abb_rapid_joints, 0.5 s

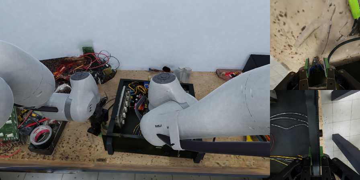R joints 31 1 6 -143 2 139 131, 351 -60 115, -9 -4 -100, -99 8 8, 18. L joints 5 12 -19 -143 -6 153 -76, 440 201 41, -6 -10 -99, 93 -37 -2, 38. Camera -25 8 833, 68 5 -73, 5 -100 -2
T_ROB_R: MoveAbsJ [30.6,0.6,6.4,-143.0,2.4,138.7,130.6], vmax, fine, tool0;
T_ROB_R: g_MoveTo 18.3;
T_ROB_L: MoveAbsJ [5.1,12.5,-18.8,-143.4,-6.1,153.0,-75.8], vmax, fine, tool0;
T_ROB_L: g_MoveTo 38.3;

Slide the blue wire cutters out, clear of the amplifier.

T_ROB_R: MoveAbsJ [30.3,-1.9,6.2,-141.2,3.7,135.8,129.3], vmax, fine, tool0;
T_ROB_R: g_MoveTo 0.0;
T_ROB_L: MoveAbsJ [3.2,12.8,-18.4,-146.0,-5.4,157.4,-79.3], vmax, fine, tool0;
T_ROB_L: g_MoveTo 37.8;
